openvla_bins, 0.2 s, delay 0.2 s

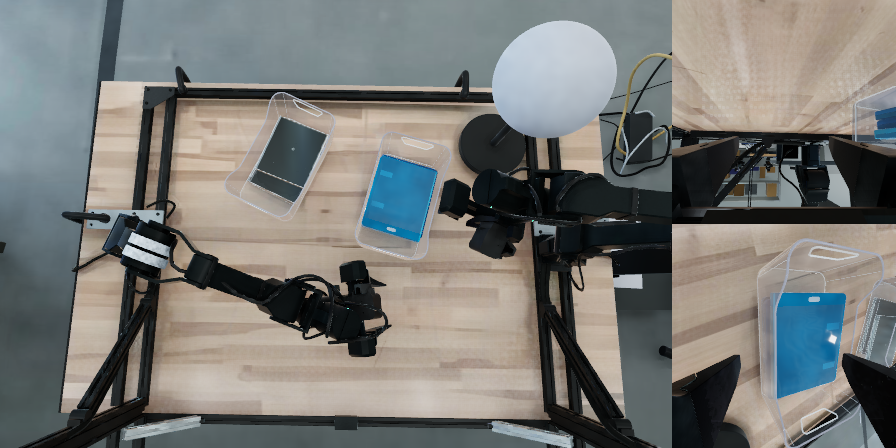R 238 -15 866, -46 11 88, -86 -33 -40, 71. L 100 172 929, 81 3 59, -11 -97 20, 79. Camera 1012, 0 -20 -98

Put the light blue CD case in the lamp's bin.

136 130 130 128 129 128 255 128 128 128 128 128 128 255
